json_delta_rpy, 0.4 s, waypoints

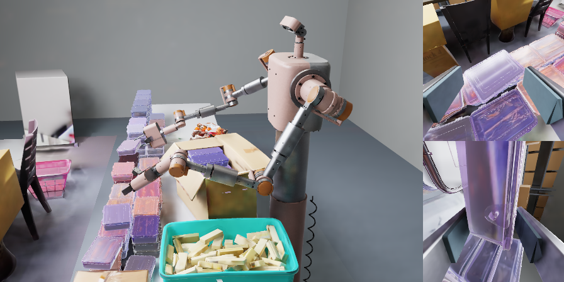R 753 -608 161, 89 -17 -41, 41 -7 91, 45. L 725 250 284, 68 -40 -61, -51 -86 -1, 65. Camera 563 1774 1029, -10 -93 -34, -99 10 0

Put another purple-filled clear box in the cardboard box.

{"right": {"position": {"x": -4.3, "y": 1.1, "z": 53.0}, "rotation": {"roll": -0.1, "pitch": -0.1, "yaw": 0.1}, "grip": 0.25}, "left": {"position": {"x": 0.0, "y": -0.3, "z": 0.3}, "rotation": {"roll": -0.1, "pitch": -0.2, "yaw": 0.0}, "grip": 0.81}}
